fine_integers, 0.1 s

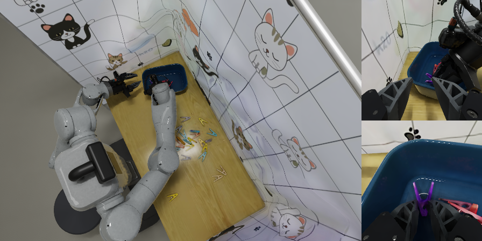R 351 350 27, 0 59 -81, 100 -5 -3, 15. L 278 387 118, 89 10 -44, 7 -99 -8, 31. Camera 262 -144 1298, 10 19 -98, 89 -45 0
35116,34960,2661,-19124,-18033,-5867,1539,27835,38669,11812,-25813,-307,-16023,3146

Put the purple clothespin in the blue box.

35051,35049,2746,-19124,-18033,-5867,3046,27835,38688,11791,-25819,-304,-16017,3174
